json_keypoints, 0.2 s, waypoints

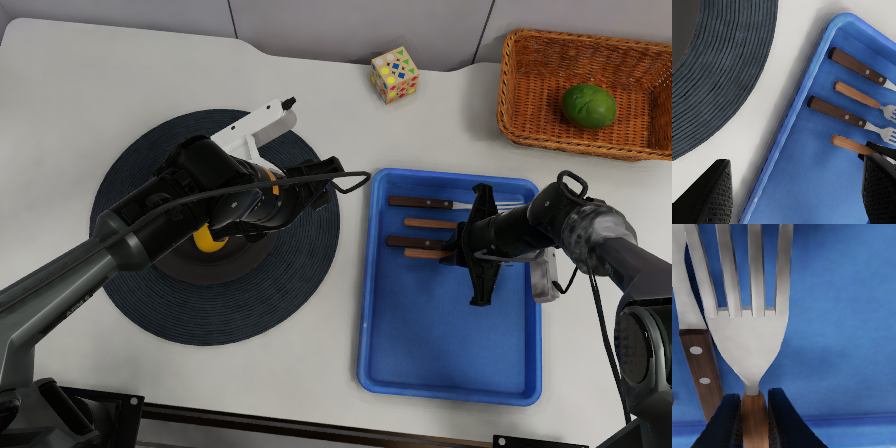R 284 -156 54, 1 42 -91, -100 -2 -2, 10. L 278 54 213, 26 -27 -93, 44 -82 36, 58. Camera 11 -20 956, 32 3 -95, 10 -99 0
{"right": {"points": [282.8, -206.4, 163.1, 298.8, -155.6, 54.5, 268.6, -156.4, 53.9]}, "left": {"points": [246.0, 86.2, 324.3, 295.1, 22.1, 227.2, 260.4, 86.5, 198.9]}}

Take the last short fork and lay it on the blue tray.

{"right": {"points": [279.3, -208.0, 160.0, 288.5, -155.9, 51.8, 268.5, -156.3, 51.7]}, "left": {"points": [155.6, 192.5, 302.4, 194.3, 130.0, 199.4, 223.1, 204.8, 196.0]}}
